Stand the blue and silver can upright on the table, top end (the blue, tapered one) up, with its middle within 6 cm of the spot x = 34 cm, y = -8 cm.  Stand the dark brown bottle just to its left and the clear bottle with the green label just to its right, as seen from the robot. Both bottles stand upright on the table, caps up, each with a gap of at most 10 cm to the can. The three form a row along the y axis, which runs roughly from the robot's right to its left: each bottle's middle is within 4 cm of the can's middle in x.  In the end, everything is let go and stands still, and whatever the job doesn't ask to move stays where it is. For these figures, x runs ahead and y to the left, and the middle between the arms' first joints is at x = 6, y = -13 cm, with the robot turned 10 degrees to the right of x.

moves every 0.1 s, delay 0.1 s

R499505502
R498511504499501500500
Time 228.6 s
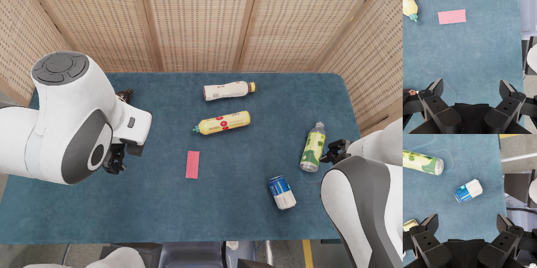C568 R575641278499600502483501401085e555559160 L452644295499600497482497402085e433558180

R497525507496508499500
R496540510492515498500
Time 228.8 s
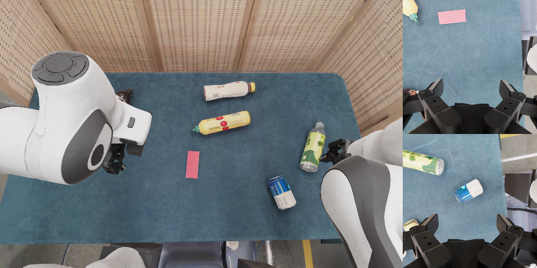C568 R575641279499600502482502402085e555558161 L452644295499600497482497402085e433558180

R495557512487527495500
R495568513483534493500
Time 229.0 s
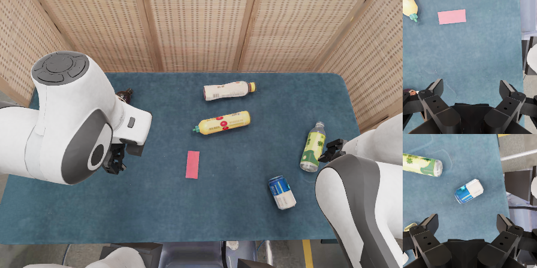C568 R574646280501600498472499404085e555557165 L452644295499600497482497402085e433558180

R497574512480539490500
R498575512480540488500
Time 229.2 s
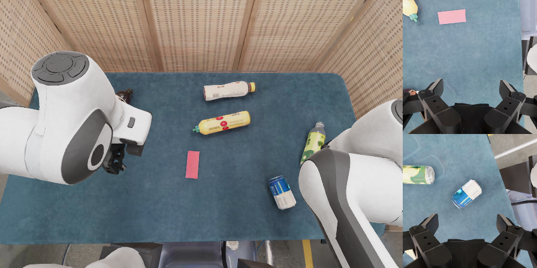C568 R573656281504599490453493412085e554554175 L452644295499600497482497402085e433558180

R501572513480540486500
R501569515481540485500
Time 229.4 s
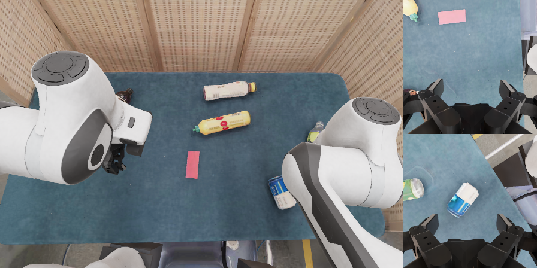C568 R572667281508597479435489424085e555551187 L452644295499600497482497402085e433558180

R502566514483538483500
R501565514484537482500
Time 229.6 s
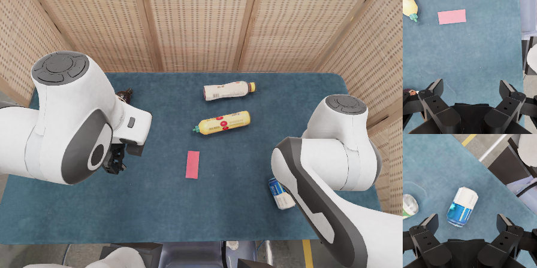C568 R572676282511595469421489440085e557551200 L452644295499600497482497402085e433558180

R501562512486531483500
R500558510488526485500
